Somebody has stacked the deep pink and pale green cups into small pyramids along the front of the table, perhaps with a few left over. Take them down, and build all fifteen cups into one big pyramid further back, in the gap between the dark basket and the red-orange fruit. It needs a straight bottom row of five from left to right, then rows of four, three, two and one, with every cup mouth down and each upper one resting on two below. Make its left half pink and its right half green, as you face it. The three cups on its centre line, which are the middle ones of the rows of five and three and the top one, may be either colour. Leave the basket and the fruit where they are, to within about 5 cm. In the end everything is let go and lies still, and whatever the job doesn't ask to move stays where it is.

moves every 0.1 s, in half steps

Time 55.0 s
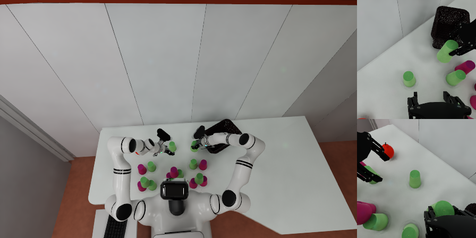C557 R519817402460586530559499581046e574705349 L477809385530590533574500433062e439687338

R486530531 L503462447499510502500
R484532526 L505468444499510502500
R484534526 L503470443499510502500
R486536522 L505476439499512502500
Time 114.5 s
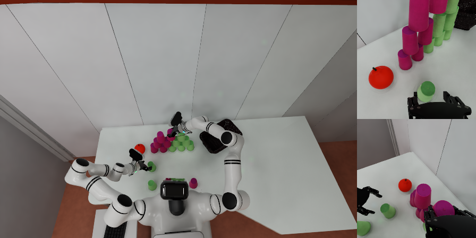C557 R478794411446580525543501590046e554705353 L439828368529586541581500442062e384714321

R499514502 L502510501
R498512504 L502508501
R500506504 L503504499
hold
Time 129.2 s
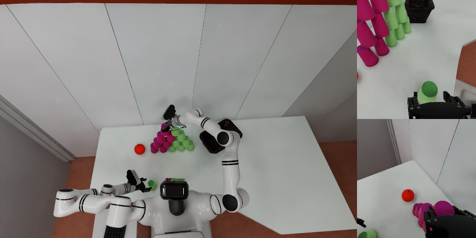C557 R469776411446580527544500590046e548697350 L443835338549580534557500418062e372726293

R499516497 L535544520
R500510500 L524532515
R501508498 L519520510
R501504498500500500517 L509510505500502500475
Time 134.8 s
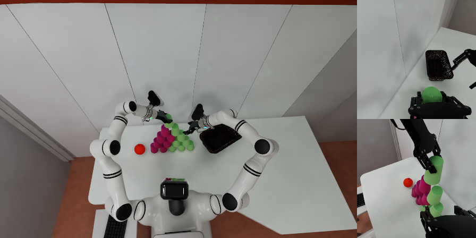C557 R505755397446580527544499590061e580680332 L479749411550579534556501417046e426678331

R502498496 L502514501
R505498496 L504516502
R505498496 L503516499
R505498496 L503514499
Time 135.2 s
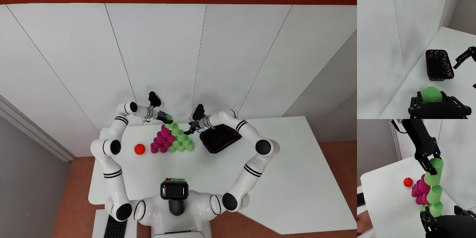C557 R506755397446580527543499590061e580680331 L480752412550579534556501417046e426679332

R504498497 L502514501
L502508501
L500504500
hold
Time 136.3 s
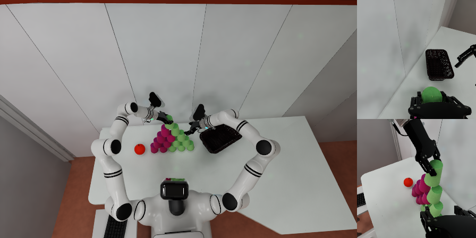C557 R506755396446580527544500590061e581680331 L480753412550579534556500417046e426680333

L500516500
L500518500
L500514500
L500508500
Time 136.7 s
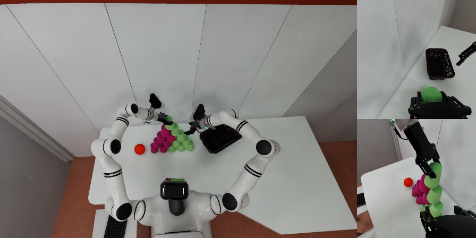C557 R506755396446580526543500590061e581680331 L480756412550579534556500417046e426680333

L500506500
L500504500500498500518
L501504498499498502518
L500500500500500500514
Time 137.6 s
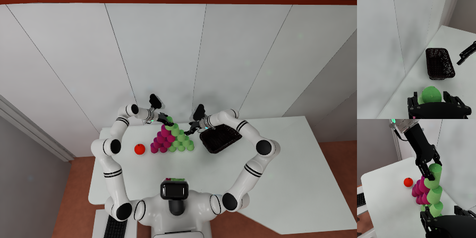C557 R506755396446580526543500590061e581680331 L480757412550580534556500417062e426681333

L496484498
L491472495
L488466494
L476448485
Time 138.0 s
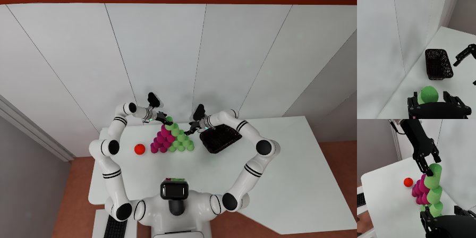C557 R506755396446580526543500590061e581680331 L478751410550580534556500417062e424678331

L465434480
L458426476
L457426475
L458432476
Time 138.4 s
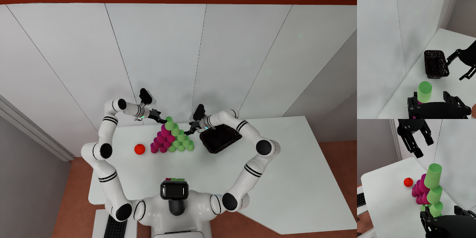C557 R506755396446580526543500590061e581680331 L471739406550580533556500417062e421674326

L460440477
L477466483
L493486496
hold
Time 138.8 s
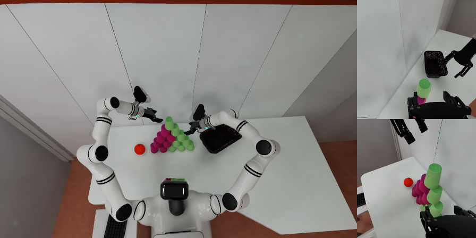C557 R506755396446580526543500590061e581680331 L466731403550579534556500417062e418672322

hold
hold
hold
hold
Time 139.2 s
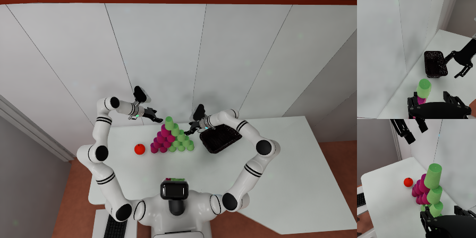C557 R506755396446580526543500590061e581680331 L466731403550579534556500417062e418672322

hold
hold
hold
hold
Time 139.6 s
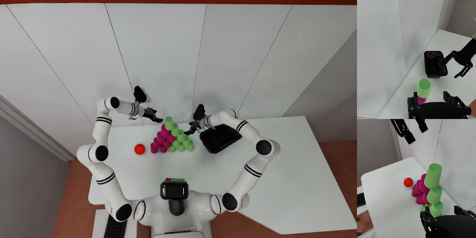C557 R506755396446580526543500590061e581680331 L466731403550579534556500417062e418672322

hold
hold
hold
hold
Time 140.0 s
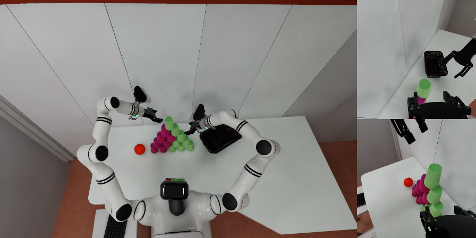C557 R506755396446580526543500590061e581680331 L466731403550579534556500417062e418672322

done
